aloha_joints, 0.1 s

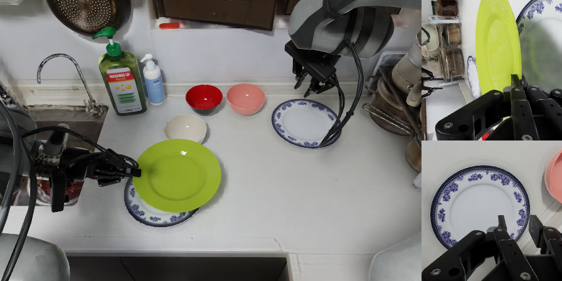R joints 9 6 -4 -134 15 149 44, 554 -244 170, 17 14 -98, 75 62 22, 32. L joints -4 13 24 -157 -73 105 80, 319 200 102, 8 -92 -39, -4 39 -92, 2. Camera -104 1 722, 65 2 -76, 1 -100 -2
[-0.076, 0.220, 0.421, -2.739, -1.268, 1.832, 1.402, 0.02, 0.156, 0.100, -0.063, -2.337, 0.263, 2.598, 0.770, 0.36]

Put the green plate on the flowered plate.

[-0.007, 0.370, 0.454, -2.648, -1.214, 1.758, 1.484, 0.00, 0.156, 0.100, -0.063, -2.337, 0.263, 2.598, 0.770, 0.36]
